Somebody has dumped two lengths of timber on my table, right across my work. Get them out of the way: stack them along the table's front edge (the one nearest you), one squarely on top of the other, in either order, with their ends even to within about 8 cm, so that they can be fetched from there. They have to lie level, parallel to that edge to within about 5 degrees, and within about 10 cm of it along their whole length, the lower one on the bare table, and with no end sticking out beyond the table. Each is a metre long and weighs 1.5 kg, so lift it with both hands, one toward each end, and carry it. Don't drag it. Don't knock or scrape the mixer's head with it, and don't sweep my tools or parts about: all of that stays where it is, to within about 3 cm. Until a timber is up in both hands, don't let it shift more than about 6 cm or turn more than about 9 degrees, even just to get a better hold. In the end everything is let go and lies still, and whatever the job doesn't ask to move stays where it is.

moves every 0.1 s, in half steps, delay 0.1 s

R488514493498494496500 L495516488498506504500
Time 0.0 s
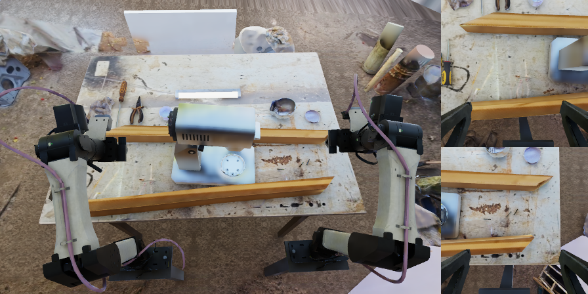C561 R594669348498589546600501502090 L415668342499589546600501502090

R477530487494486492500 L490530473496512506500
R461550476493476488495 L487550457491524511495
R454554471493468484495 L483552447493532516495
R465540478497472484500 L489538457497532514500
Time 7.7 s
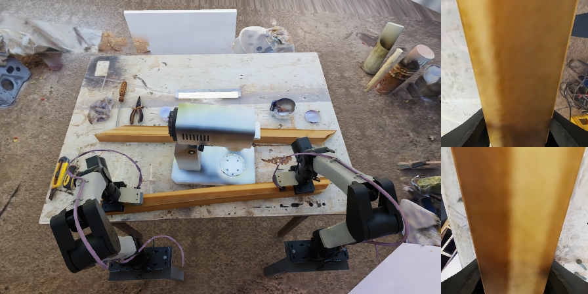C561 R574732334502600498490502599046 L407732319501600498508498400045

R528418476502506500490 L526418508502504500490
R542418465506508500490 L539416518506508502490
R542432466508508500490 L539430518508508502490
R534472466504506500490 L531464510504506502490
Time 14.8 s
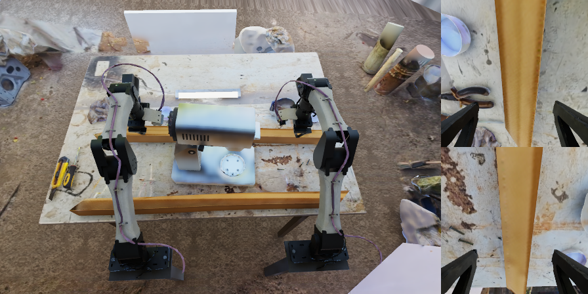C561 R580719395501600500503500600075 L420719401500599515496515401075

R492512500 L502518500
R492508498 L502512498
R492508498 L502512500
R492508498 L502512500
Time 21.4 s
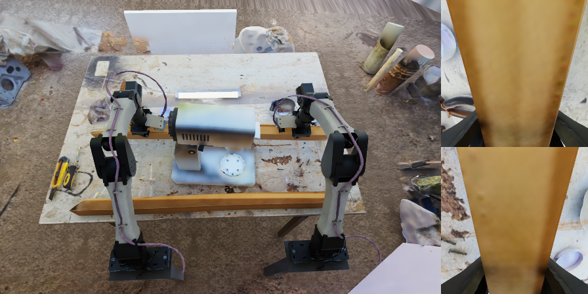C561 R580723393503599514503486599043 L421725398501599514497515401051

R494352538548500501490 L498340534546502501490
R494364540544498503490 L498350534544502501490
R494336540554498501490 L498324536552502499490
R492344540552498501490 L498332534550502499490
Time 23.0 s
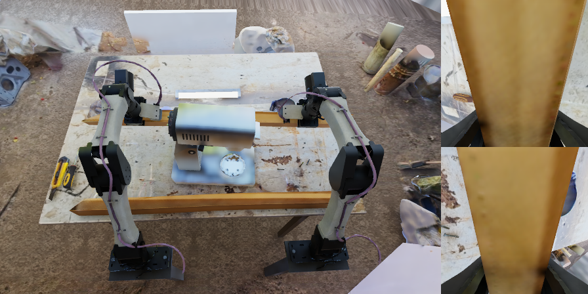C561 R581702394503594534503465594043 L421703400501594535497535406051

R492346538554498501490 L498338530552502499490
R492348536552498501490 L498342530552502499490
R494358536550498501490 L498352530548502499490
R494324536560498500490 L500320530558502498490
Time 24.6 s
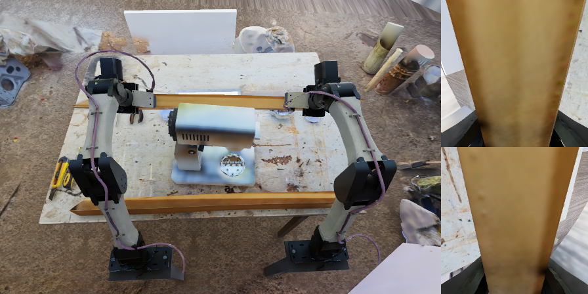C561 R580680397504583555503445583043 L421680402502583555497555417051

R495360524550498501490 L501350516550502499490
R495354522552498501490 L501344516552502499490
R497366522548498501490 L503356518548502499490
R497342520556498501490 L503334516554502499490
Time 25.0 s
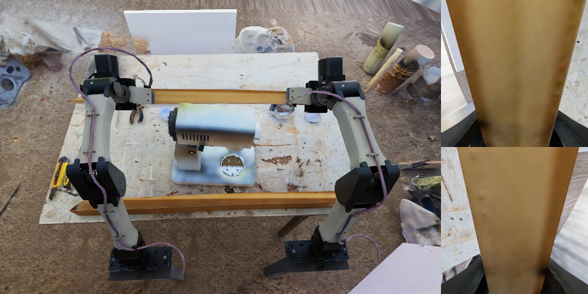C561 R580673397504580560502440580043 L421674402502580560498560420051

R497346518554498501490 L503338514552502499490
R497356516552498501490 L503348512550502499490
R497368516548498501490 L501360510546502499490
R495378518544498501490 L501370510544502499490
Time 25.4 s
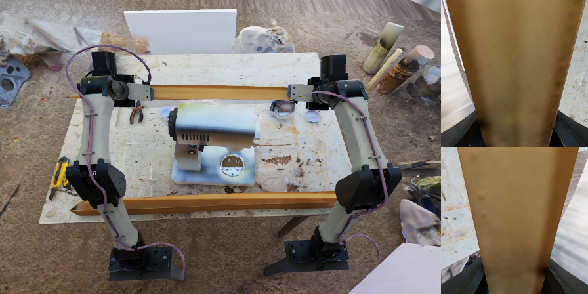C561 R580669397504577564502436577043 L421670403502577564497564423051

R495382518544498501490 L501374510542502501490
R495384520544498501490 L501376512542502501490
R497390518542498501490 L501382510540500500490
R497408520536498500490 L503402512536500500490
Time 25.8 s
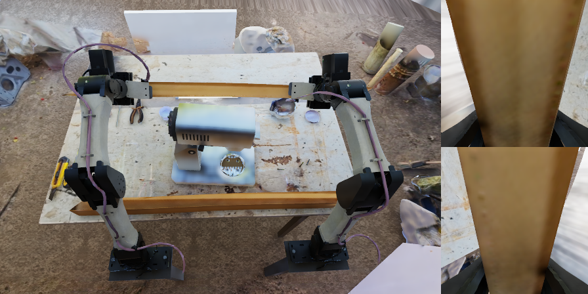C561 R580664397504574567503433574043 L421664403502574568497568426051

R497436522528498500490 L503434514526500500490
R496470526516498501490 L503472520516502499490
R499500524506498500490 L503502524506502498490
R499514520 L503518520
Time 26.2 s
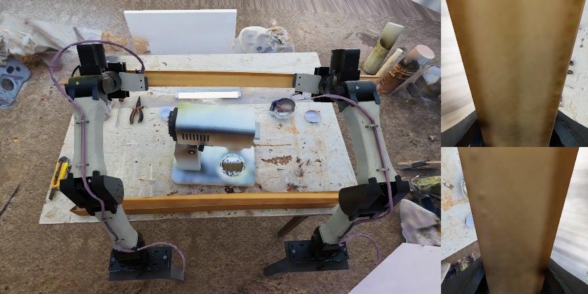C561 R580652398504563577502423563043 L421651402502563577497577437051

R499518516 L503522516
R499518514 L503524514
R499520512 L503524512
R502520508 L503526510494502500490
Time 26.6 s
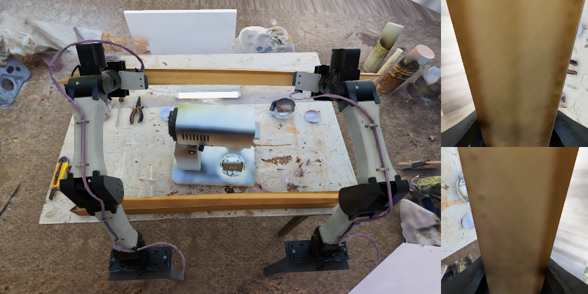C561 R580652399503562578502421562043 L420650403502562579497579438051

R502518502 L504524508494502500490
R502510498 L502516504
R502502494 L502508500
R502500494 L502504496
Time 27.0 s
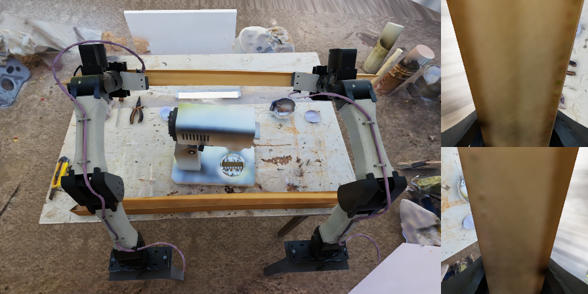C561 R579654401503563577502423563043 L420653405502563578497578437051

R502500494 L502502496
R500500494 L500502496
R500498494 L498500496
R500498494 L498500496
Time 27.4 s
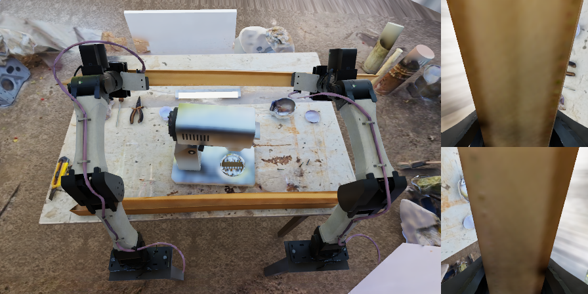C561 R580654401504564577502423563043 L420654405503563577497577437051

R500498494 L498500496
R500498494
R500500494
R500498494
R500498496
R500498496
R500496496
R500496498 L500496498
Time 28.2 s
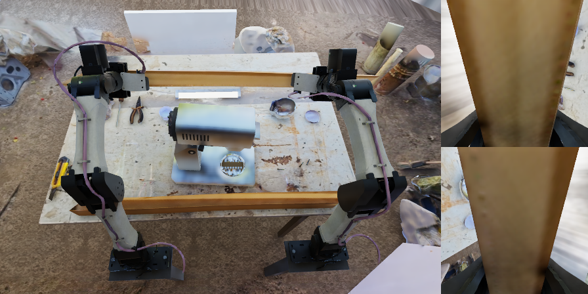C561 R580655400504564577502423564043 L420654405503564577497577436051

R498496498 L500496500
R498474492508500500490 L498474492506500500490
R499450486514500499490 L497450486512498499490
R498424470522500499490 L498424470520498499490
R497398458530500500490 L499396452528498500490
R492378435536498500490 L495370422534496500490
R489370421538496500490 L490360397536496500490
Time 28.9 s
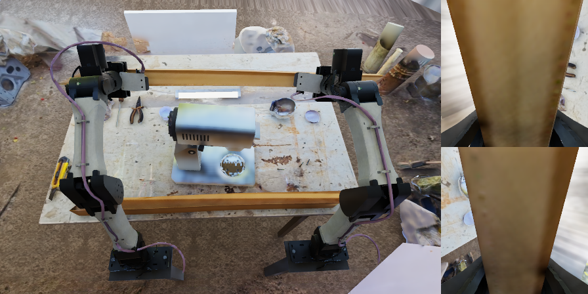C561 R581648396505561579502421561043 L422649402504561579498580439051

R485392419530496502490 L486382393528494502490
R484420427520496501490 L486410401518494501490
R486450437510496501490 L487444415508494500490
R488484463 L489482447
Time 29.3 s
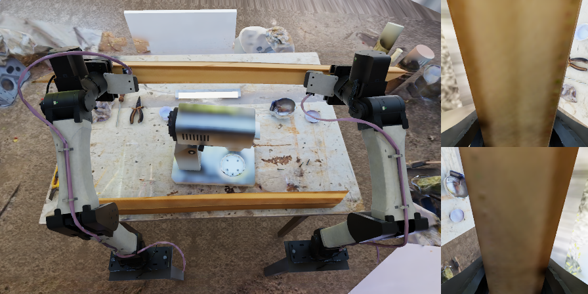C561 R580630381503547588501412547043 L421629385503547588498588453051

R488494461 L489498443494496500490
R487494451496498500490 L488498433494496500490
R486484433 L487488413
R489480447 L490480427
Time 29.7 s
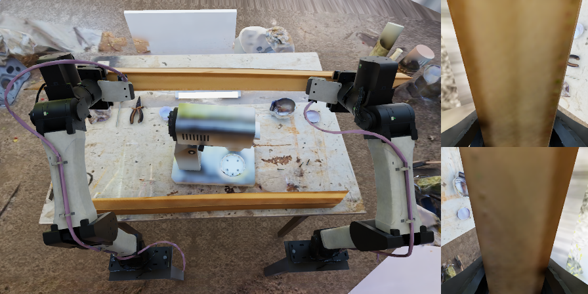C561 R579629373503550587501413550043 L420629377503550587498587450051

R491482443502498500490 L493482423500496500490
R493492443498498500490 L493494425496496500490
R490506437492498500490 L491510419492496500490
R491510455492500500490 L492514439490496499490
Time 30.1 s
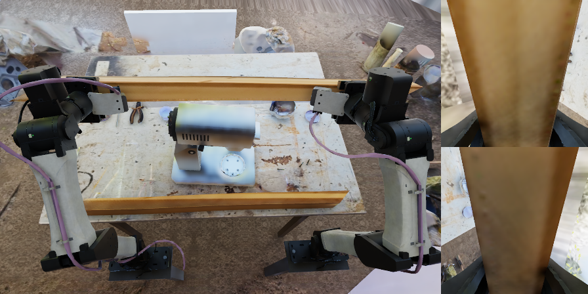C561 R578625361501549587501413549043 L419625363502549587498587451051

R493518453490500499490 L492520439490496499490
R493524449490500499490 L492526437490496499490
R490532441488500499490 L490534427488496499490
R490532459490500499490 L489530443488496499490
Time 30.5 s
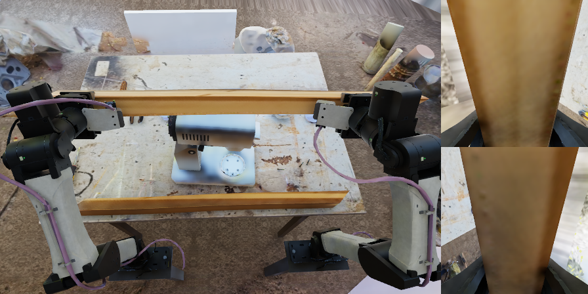C561 R578626351501552586500414552043 L419626352501551586499586449051

R490540459488500499490 L489536443486496499490
R490552463486500499490 L489548447486498499490
R489564457482500499490 L488564441482498499490
R490556471482500499490 L489556457482498499490
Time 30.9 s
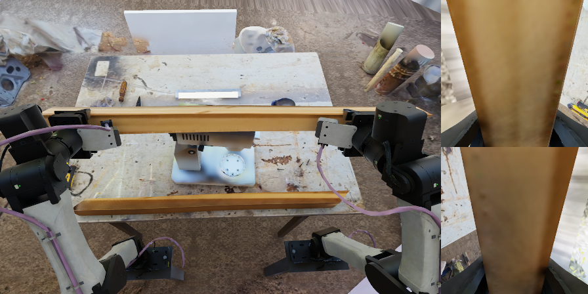C561 R577629340500553585500415553043 L418629340500553585499585447051

R494560472480502499490 L490558461480498499490
R492568473478502499490 L490566465478500497490
R488586467472502498490 L487584457472500496490
R491572479474502496490 L488572467474500496490
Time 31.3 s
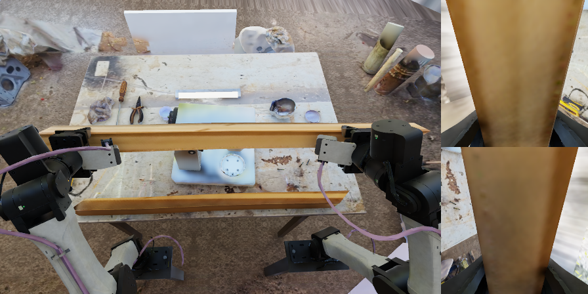C561 R577635332499558581499418558043 L418635331499558582500582442051

R493578484474504496490 L492578473474500496490
R495588488472504496490 L493586480472502496490
R491606483468504496490 L491602477468502496490
R491584491474504496490 L491580483474502496490
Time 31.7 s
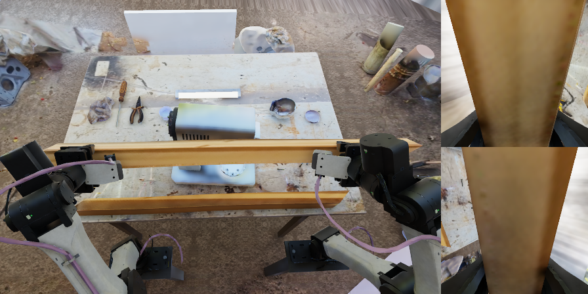C561 R576645326498565576498424565043 L418645324498565576501576435051

R492586500470504496490 L493584492470500496490
R494592506464502496490 L492592498464500496490
R493602510460502496490 L490600499460500496490
R491610509454502495490 L490608499454498497490
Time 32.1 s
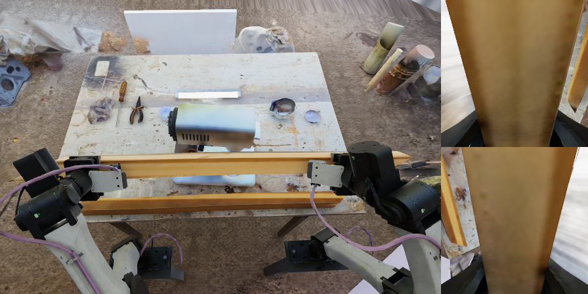C561 R577655324498573568498432573043 L418656322499573568500568427051

R491612509452502497490 L488608499450498497490
R491594509458502497490 L488592499456496497490
R492598507454500497490 L488596495452496497490
R492602506452500497490 L491602491448496499490
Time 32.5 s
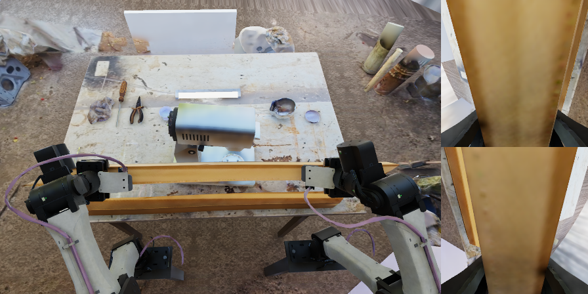C561 R576668323499584555499445584043 L418668322501584555500555416051

R496596504454500495490 L493590490454496499490
R496604498450500495490 L493598484448496499490
R498608494446502495490 L493602478446496499490
R501598488450502495490 L497590478450496499490
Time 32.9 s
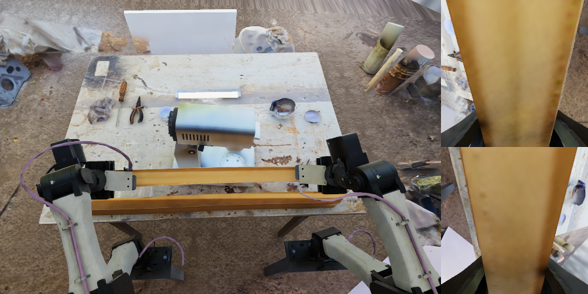C561 R576679326499591541498459591043 L417680324500591541501541409051

R503606482446502495490 L498600472444498499490
R503610476442502494490 L500602466442498500490
R504600472446502495490 L500590462446498501490
R504606466442502494490 L501598456442498500490
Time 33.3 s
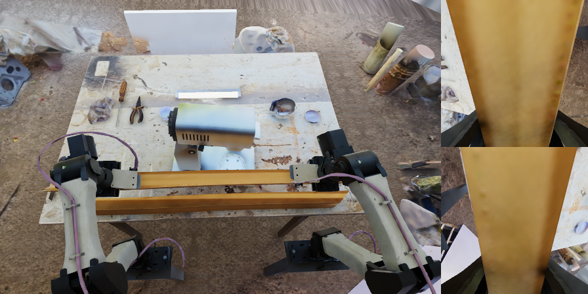C561 R575690328499596526498473596043 L417691326501596526501526404051

R504604462444502495490 L499594452444498501490
R505594456448502495490 L501584448448498501490
R507590450452502495490 L501580444452498499490
R507578446460502496490 L504568442460498500490
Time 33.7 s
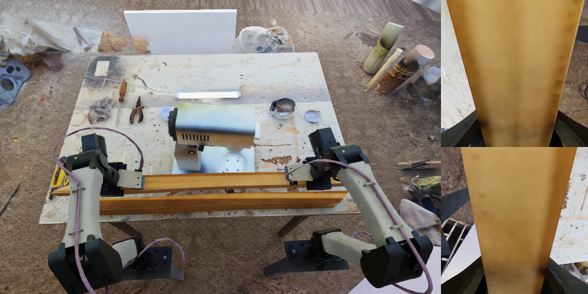C561 R575701330499599515497485599043 L416702327501599515501515401051

R507574444462502494490 L504564440462500500490
R508568440460502494490 L504558436460500500490
R508562440460502494490 L504554436460500500490
R510558438462502494490 L504550436460500500490
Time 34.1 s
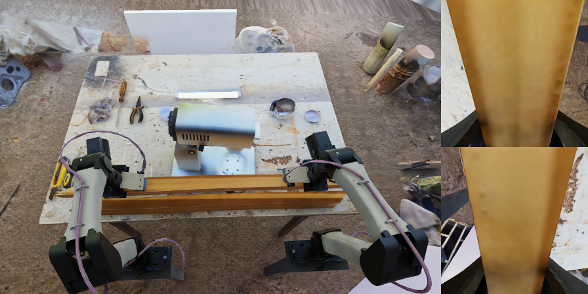C561 R575707331499599515497485599043 L416708328501599515501515401051

R510558436462502494490 L506548434462500500490
R510556434460502494490 L506548432460500500490
R510552434460502494490 L506544430460500500490
R510550434460502494490 L506544430460500500490
